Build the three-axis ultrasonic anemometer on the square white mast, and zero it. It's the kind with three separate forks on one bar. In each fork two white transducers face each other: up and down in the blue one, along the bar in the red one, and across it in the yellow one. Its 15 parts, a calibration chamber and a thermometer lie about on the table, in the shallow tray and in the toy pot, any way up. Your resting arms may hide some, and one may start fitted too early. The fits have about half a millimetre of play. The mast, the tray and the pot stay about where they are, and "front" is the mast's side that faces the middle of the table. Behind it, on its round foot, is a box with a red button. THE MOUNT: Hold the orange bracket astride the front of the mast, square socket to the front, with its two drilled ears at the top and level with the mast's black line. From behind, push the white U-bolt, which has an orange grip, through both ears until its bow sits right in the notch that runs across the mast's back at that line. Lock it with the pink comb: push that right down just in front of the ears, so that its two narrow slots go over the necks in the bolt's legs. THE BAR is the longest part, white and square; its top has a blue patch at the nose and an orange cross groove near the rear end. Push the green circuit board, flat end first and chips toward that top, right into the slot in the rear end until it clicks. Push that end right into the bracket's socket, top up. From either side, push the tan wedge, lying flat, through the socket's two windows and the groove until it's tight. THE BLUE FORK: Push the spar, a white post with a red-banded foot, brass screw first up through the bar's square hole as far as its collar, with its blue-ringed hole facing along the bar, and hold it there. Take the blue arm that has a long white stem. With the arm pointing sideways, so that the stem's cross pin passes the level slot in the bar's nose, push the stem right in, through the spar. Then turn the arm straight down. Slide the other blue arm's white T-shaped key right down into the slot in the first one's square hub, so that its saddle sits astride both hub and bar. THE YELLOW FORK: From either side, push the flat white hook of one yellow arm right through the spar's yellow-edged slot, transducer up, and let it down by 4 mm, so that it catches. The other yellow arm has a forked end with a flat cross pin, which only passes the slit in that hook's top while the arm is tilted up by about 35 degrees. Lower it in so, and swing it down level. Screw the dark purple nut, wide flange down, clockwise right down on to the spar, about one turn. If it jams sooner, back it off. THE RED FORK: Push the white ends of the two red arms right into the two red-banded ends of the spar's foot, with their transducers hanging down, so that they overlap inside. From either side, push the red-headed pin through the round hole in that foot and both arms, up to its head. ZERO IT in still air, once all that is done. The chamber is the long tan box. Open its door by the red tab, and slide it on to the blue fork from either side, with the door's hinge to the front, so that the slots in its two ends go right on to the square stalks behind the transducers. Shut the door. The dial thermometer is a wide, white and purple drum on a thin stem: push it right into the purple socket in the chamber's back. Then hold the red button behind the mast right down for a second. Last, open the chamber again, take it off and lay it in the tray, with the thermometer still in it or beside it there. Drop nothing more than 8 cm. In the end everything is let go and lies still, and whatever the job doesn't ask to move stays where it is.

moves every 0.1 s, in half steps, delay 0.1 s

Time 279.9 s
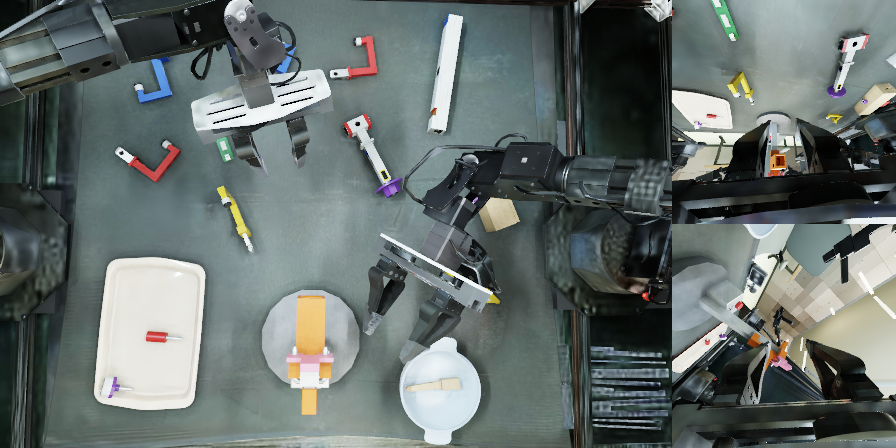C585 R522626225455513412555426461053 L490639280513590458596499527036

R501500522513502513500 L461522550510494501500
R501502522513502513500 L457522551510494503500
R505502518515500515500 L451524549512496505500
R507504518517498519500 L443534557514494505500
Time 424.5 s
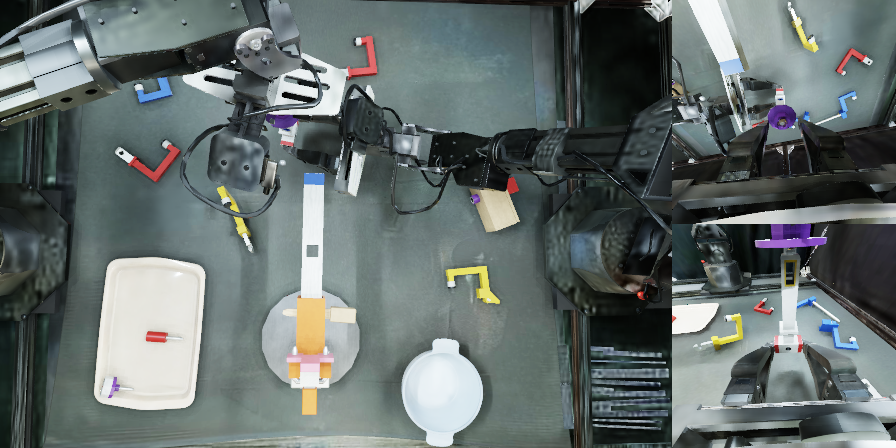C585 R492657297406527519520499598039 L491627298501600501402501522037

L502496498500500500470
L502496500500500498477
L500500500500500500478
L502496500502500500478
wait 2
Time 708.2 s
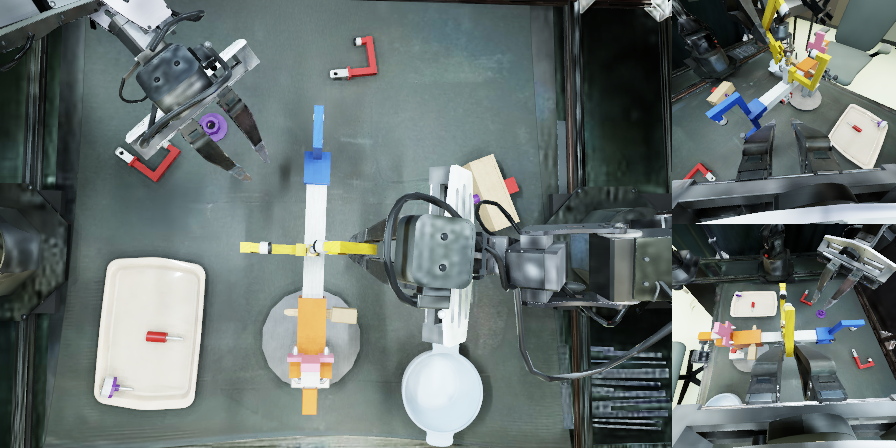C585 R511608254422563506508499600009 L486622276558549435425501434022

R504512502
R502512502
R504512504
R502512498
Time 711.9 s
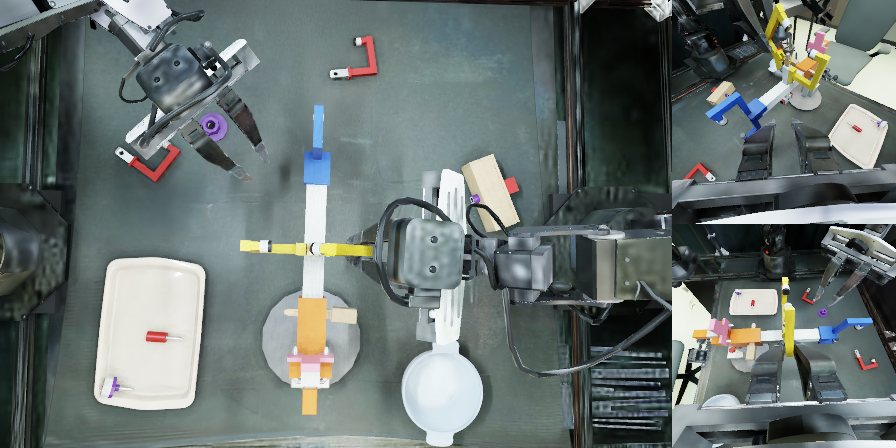C585 R510612254422563506507499600009 L486622276558549435425501434022

R500504498
R500504498
hold
R500504498
R500504498
hold
R502504498
hold
R502504498
R502504498
R502504498
hold
R500506496
R500508496
R500510498
R502512500
R502512498
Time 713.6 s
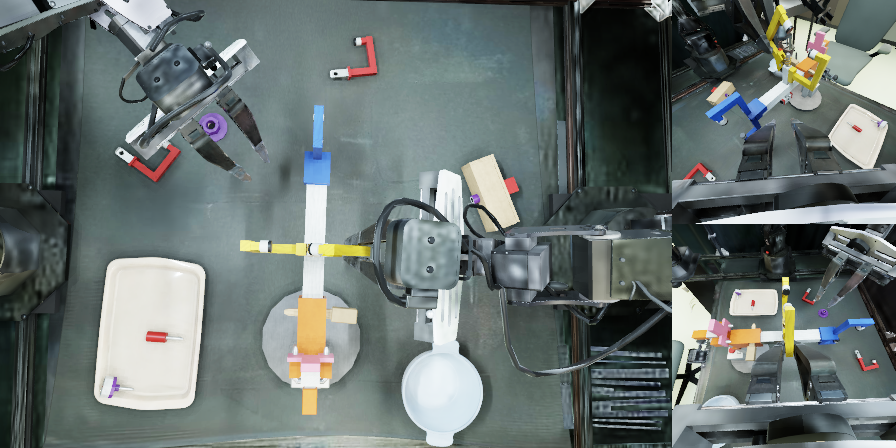C585 R510612254422563506507499600009 L486622276558549435425501434022

R502512496
R504514498
R504512500
R504512500
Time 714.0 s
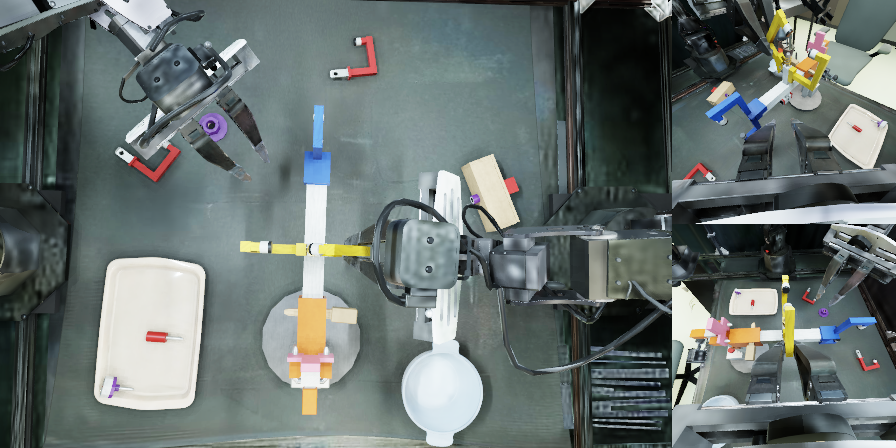C585 R510613254422563506507499600009 L486622276558549435425501434022

R502512498
R502510498
R502512498
R502510498
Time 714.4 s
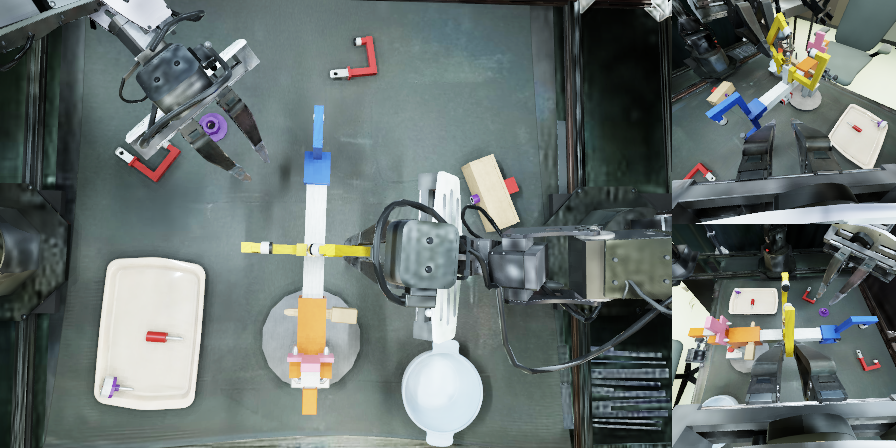C585 R510614254422563506506499600009 L486622276558549435425501434022

R502510500
R502508498
R502508498
R502508496
R504506498
R502506498
R502506498
R502506498
R504506498
R502506498
R502508498
R502504498
R502506498
R502506498
R502506498
R502506498
R502506498
R502506498
R502506498
R504506498
R502504498
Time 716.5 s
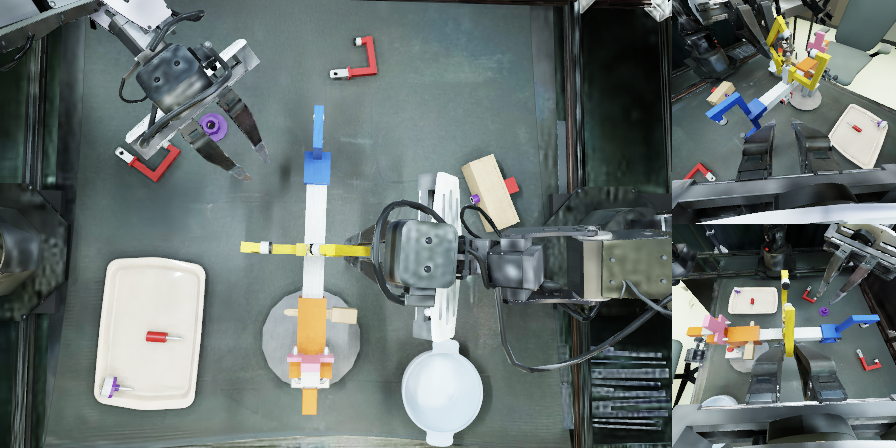C585 R510615254422563506507499600009 L486622276558549435425501434022

R500504498
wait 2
R502504502498500506491
R502504502499498514491
R504504504497498518491
R504504504497498520491
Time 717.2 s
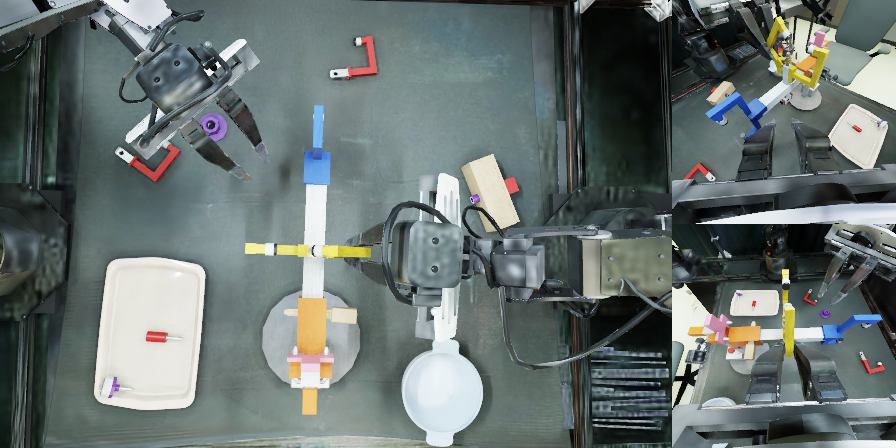C585 R510615253419559504505500600009 L486622276558549435425501434022

R504504504499496520491
R504504504499498520491
R504504504499498520491
R504504504499498520491
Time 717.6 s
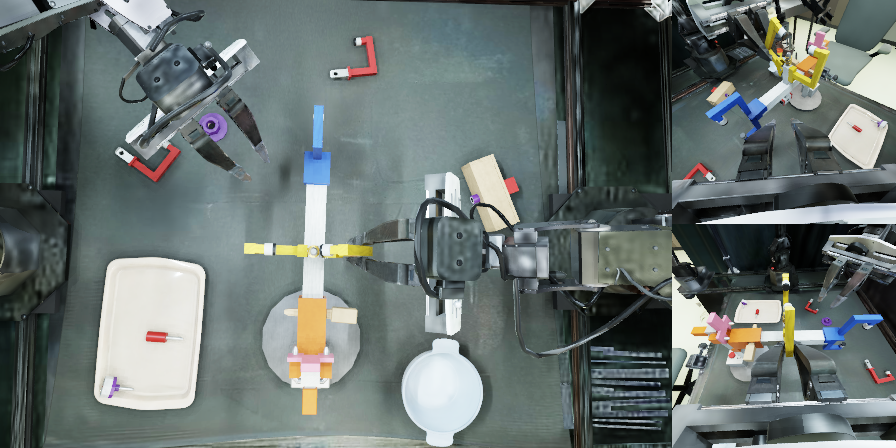C585 R510616253412548502503502600009 L486622276558549435425501434022

R504504504501500520491
R504504504501502520491
R502504504501504520491
R502506504497506520491
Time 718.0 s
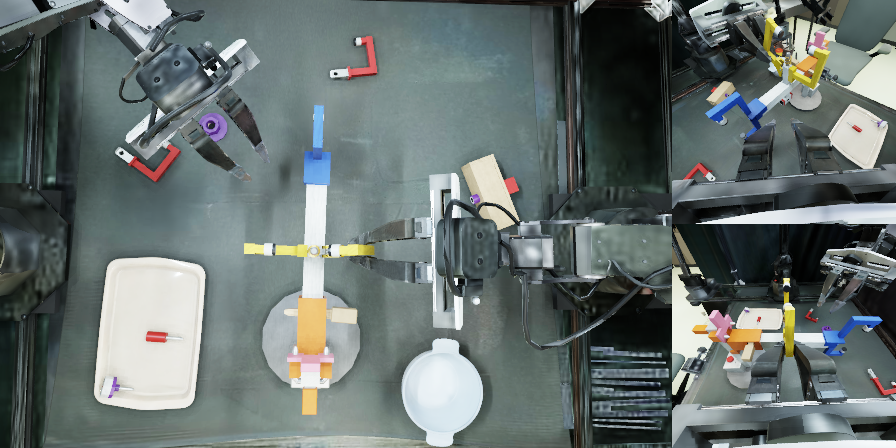C585 R511616254407537501501500600009 L486622276558549435425501434022

R502506500497504520491
R502506498501502520491
R502506500501504520491
R502506498501504520491
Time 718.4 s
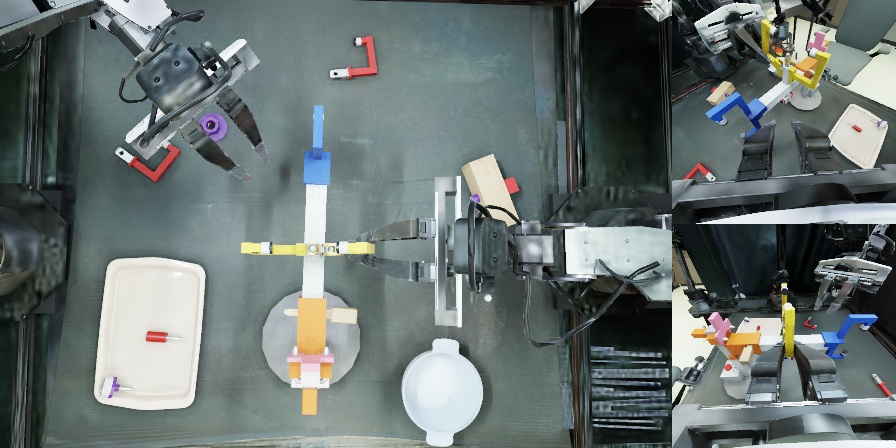C585 R511617254403525503504502600009 L486622276558549435425501434022

R502508500501504520491
R504506500503502520491
R502506500503502518491
R502506500503502518491
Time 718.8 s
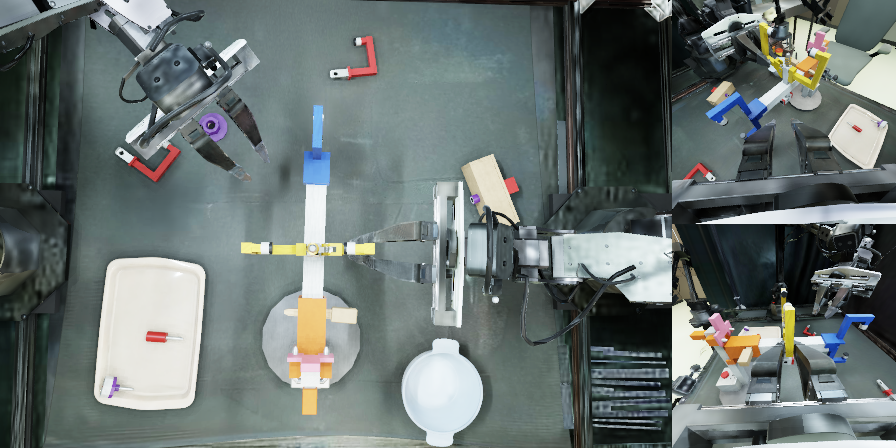C585 R511618254401513505505502600009 L486622276558549435425501434022

R502506500501502512491
R502504498
hold
R502504500
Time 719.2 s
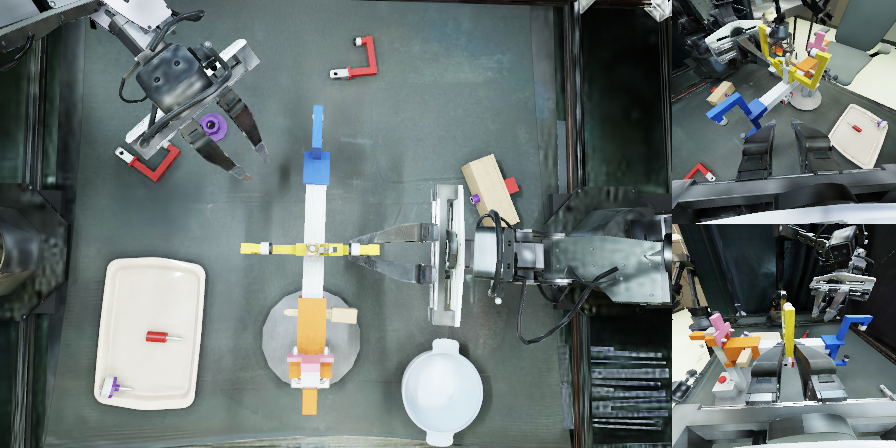C585 R511618254400506506506501600009 L486622276558549435425501434022

R502504500
R502504498
hold
R502504498
R502504500
R502504500
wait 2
R500502500
R500502500500500500519
R500502500500500500519
R500502500500500500515
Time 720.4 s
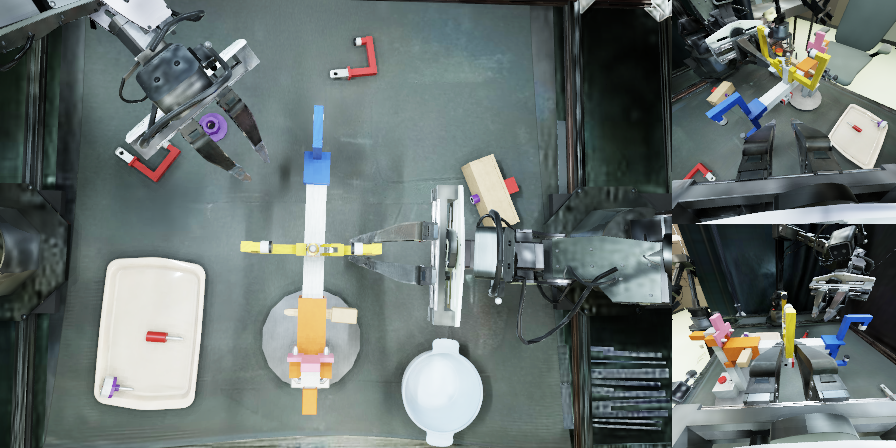C585 R511618254400506506506501600018 L486622276558549435425501434022

hold
hold
hold
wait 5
R518500499 L498508500497494510528
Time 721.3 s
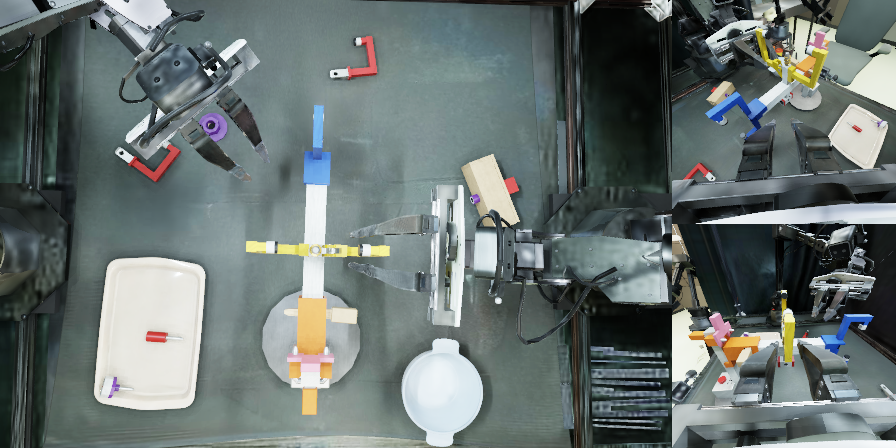C585 R511619254400506506506501600027 L486622276558549435425501434022

R534496498 L492516500493490520528
R550492501502500502500 L488524501490486529517
R560490502506498504500 L486530501490484535500
R561490510517492511500 L486532501490482537500
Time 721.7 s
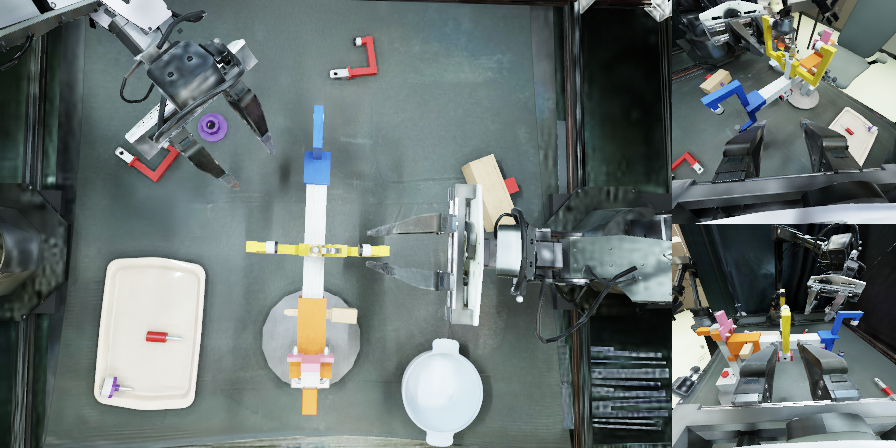C585 R517618254400505506506502600027 L484624277556554437431488429050

R557496521525490515500 L486532501490482537500
R541504522525484517500 L486532501490480535500
R531512508521478515500 L486530503492480535500
R514526497511472509500 L486532503492480537500
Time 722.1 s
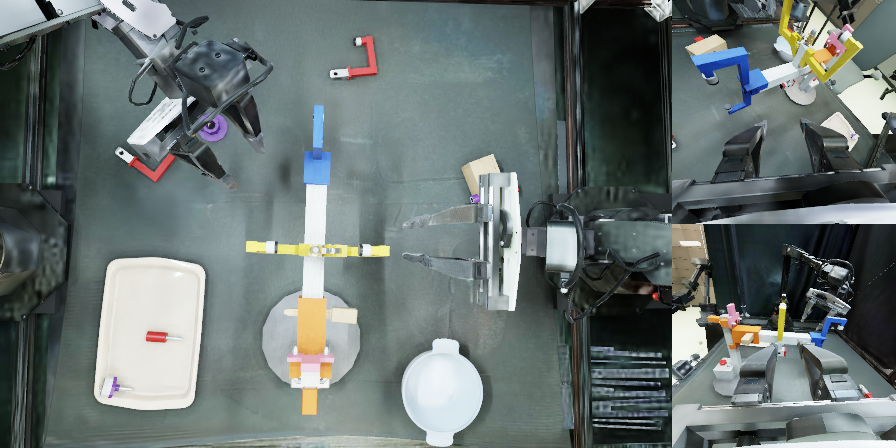C585 R526617256400496498499489599027 L482629278551561440445469422050

R501536490502466506500 L484534501492480537500
R486542499494464502500 L486530503492478535500
R473542510488462503500 L486528505494478532500
R468542528486464501500 L484528507496476534500
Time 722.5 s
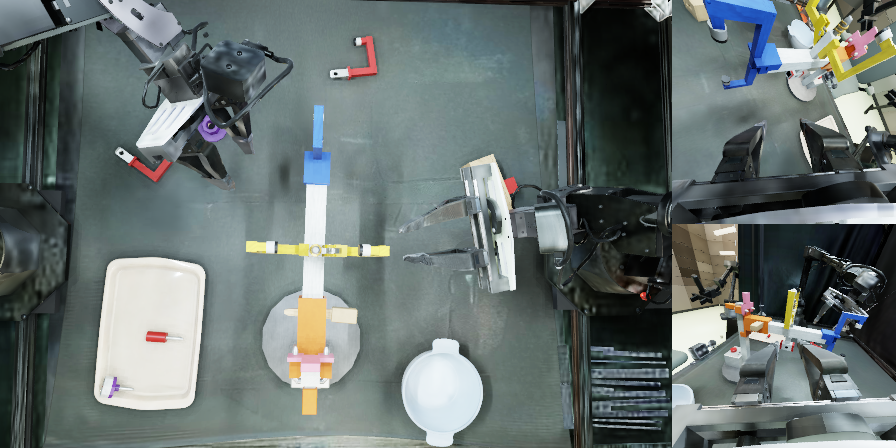C585 R526624255403493478479488597027 L479634278545568443466454418050

R466540540486466501500 L484528507496476534500
R475532546490472503500 L486528507496476532500
R483524545492476504500 L487526511498474532500
R490512529496486504500 L487526511498474532500
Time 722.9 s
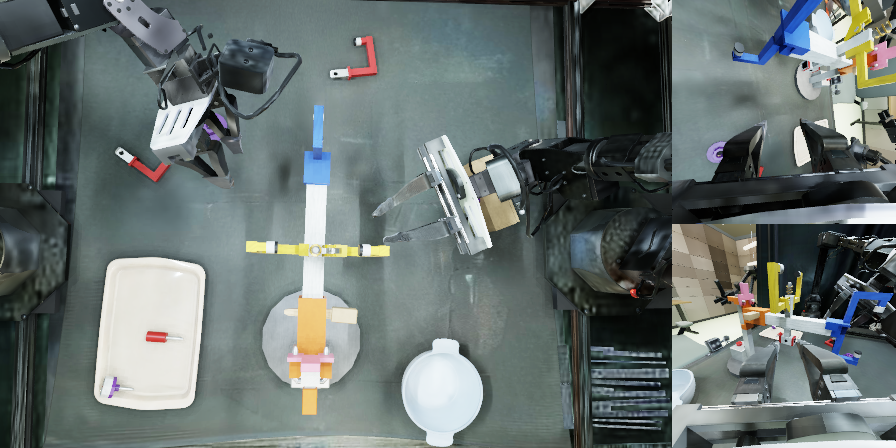C585 R521632261409491460460497592027 L476638280539575447491445417050

R495502516 L489524511500474530500
R496496506 L489522513502474528500
R498496506 L489522513502472528500
R498496506 L487522513502472528500
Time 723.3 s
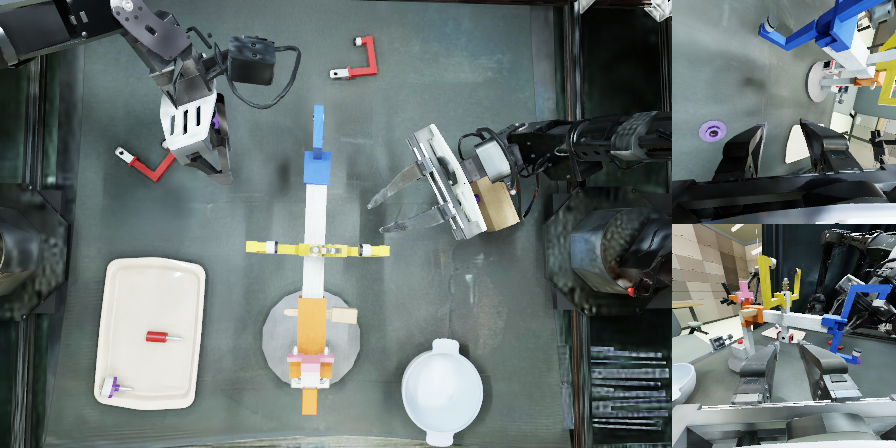C585 R520633263411490456456498590027 L473642281533581452517445419050

R498496506 L487522515502472528500
R498496506 L487522515504470528500
R498494506 L487520515504470528500
R498496508 L487520517506468526500
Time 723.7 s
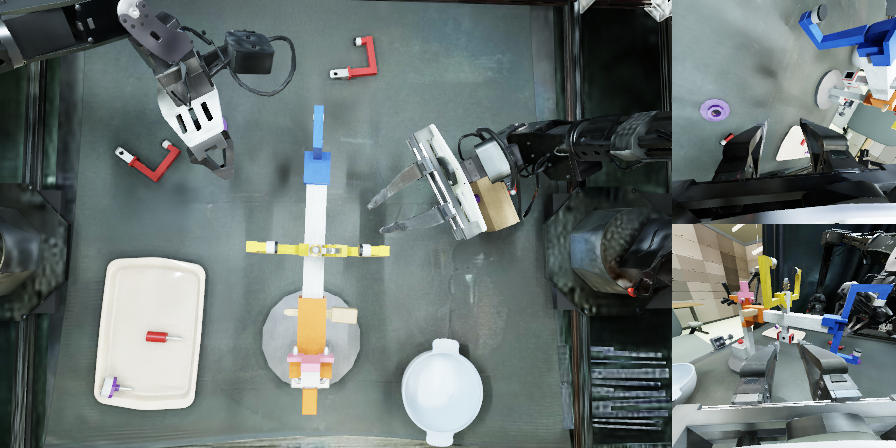C585 R520633263411490456456498590027 L471646284526586457543450425050

R496494508 L487522517506470526500
R498496506 L487520519507468524500
R498496506 L487520519505468524500
R498496506 L487520519507468524500
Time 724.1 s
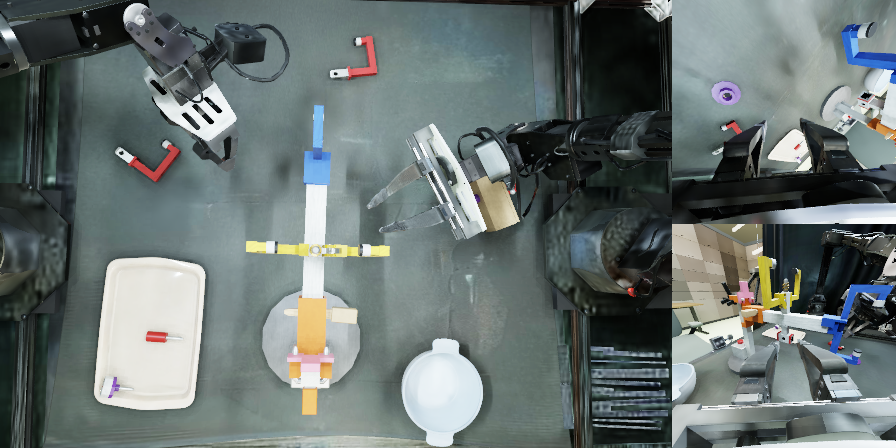C585 R520633263411489456456497590027 L468648287521591464565460436050

R498496506 L487520519507468524500
R498496506 L487518519509466521500
R498496506 L487518521509466521500
R498496506 L487518521511466521500
